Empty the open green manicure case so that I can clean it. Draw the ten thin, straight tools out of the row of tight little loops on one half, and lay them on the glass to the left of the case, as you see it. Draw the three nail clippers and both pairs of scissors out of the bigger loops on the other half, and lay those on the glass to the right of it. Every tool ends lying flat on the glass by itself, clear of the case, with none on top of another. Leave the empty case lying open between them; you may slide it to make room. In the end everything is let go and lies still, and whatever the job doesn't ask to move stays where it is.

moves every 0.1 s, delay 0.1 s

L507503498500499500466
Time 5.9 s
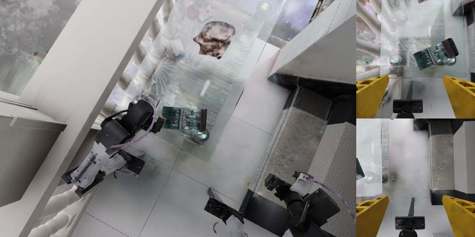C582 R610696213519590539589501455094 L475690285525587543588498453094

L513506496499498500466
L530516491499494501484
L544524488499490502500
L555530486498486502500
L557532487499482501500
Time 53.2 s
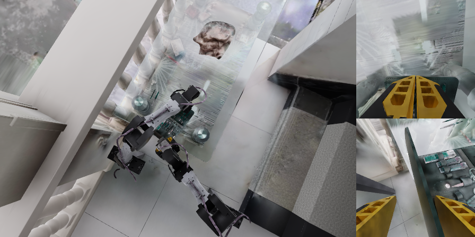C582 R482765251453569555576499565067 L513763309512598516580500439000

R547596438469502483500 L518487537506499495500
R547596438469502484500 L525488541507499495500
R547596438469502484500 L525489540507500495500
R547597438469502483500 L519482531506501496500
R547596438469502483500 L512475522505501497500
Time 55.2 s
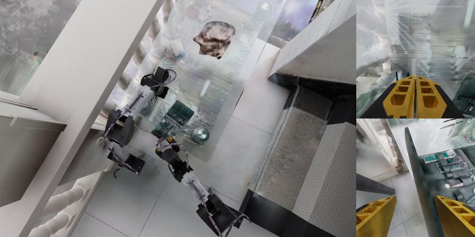C582 R482765251453569555576499565067 L478759328508598520590501456000

R547596438469502483500 L503517500500502498500
R547596438469502483500 L501519498498502499500
R547596438469502484500 L500519496497502500500
R547596438469502483500 L501512497498502499500
R547596438469502483500 L502509498
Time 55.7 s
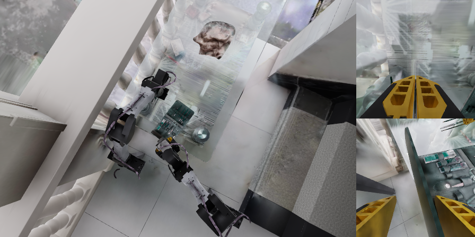C582 R482765251453569555576499565067 L478764327508598520590501456000

R547596438469502484500 L502509498498502499500
R547596438469502483500 L501509498498502499500
R547596438469502483500 L501509498498502499500
R547596438469502483500 L501509497498502499500
R547596438469502483500 L501509497498502499500
R547596438469502484500 L501509497498502499500
R547596438469502483500 L501509497498502499514
R547596438469502483500 L501509497498502499509
R547596438469502484500 L502509497498502499505
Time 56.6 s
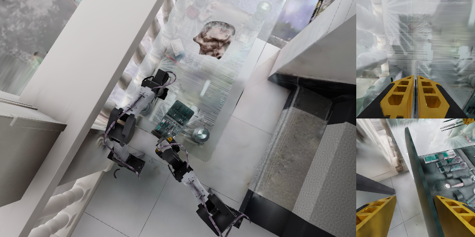C582 R482765251453569555576499565067 L478764328508598521590502456007

R547596438469502483500 L502509496497502499500
R547597438469502483500 L501509496498502500500
R547596439469502484500 L501509496498502500500
R547596438469502483500 L500509496497502499500
R547596438469502483500 L500500497
R547596438469502483500 L501492497
R547596438469502484500 L502471498499502499500
R547596438469502484500 L503450501
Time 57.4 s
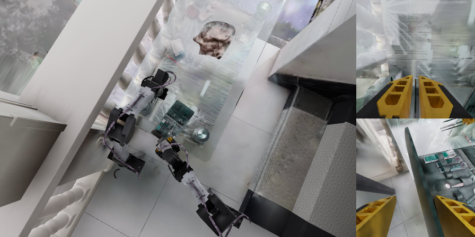C582 R482765251453569555576499565067 L478764328508598520590501456008

R547596438469502483500 L512439507505502496500
R547596438469502483500 L521434511509503494500
R547596438469502483500 L536445501507506495500
R547596438469502484500 L551459489505509496500
R547596438469502484500 L567471478503511498500
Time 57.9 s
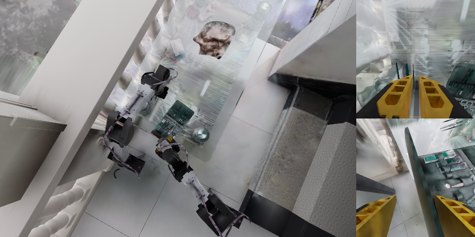C582 R482765251453569555576499565067 L481752324506599513588501453008

R547596438469502483500 L571480473500510499500
R547596438469502483500 L563490477499508499500
R547596439469502484500 L552497481499506500500
R547596439469502484500 L533508490
R547596438469502483500 L522517497
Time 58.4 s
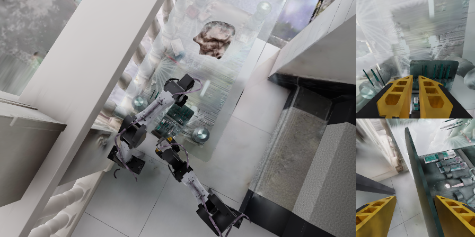C582 R482765251453569555576499565067 L506750312506599508579500439008

R547596438469502483500 L511520502
R547596438469502483500 L503523500
R547596439469502483500 L502519498
R547596438469502484500 L502513499
R547596439469502484500 L503505500
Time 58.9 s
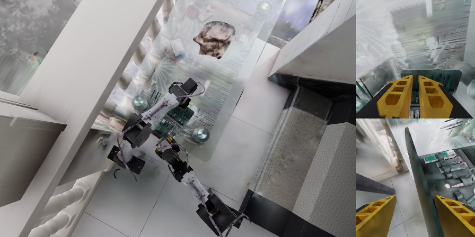C582 R482765251453569555576499565067 L509758312507599509579500439008

R547596438469502483500 L503501500
R547596438469502483500 L504500500
R547596439469502483500 L504500500
R547596438469502483500 L504499500
R547596439469502484500 L504499500
R547596438469502484500 L503499500
R547596438469502483500 L503499500
R547596438469502483500 L503499500
R547596438469502484500 L504499500
R547596439469502483500 L504499501
R547596438469502483500 L503499500
R547596438469502483500 L503499500
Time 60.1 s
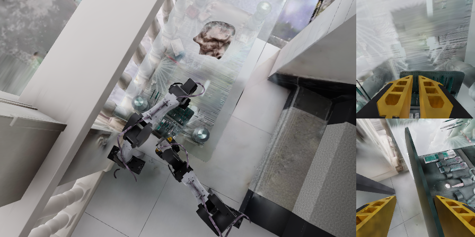C582 R482765251453569555576499565067 L509759311507599509580500440008

R547596438469502483500 L503499500
R547596438469502483500 L503499500
R547596438469502483500 L503499500
R547596438469502483500 L503499500
R547596438469502484500 L503499500
R547596438469502484500 L502499500
R547596438469502483500 L502499501
R547597438469502483500 L501499501
R547596438469502483500 L501499502
R547596438469502484500
R547596438469502483500 L501499501
R547596438469502483500 L501498502
R547596439469502484500 L501498502
R547596439469502484500 L501502502
R547597438469502483500 L501506503
R547596438469502483500 L499512502500500501500
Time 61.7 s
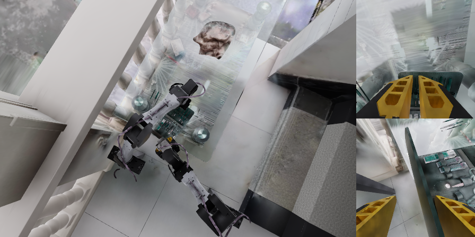C582 R482765251453569555576499565067 L510759311508599510580500439008

R547596438469502483500 L497516499
R547596438469502484500 L495517497498500503500
R547596439469502484500 L494515496497500504500
R547596438469502483500 L495510497498500503500
R547596438469502483500 L495510497498500503500
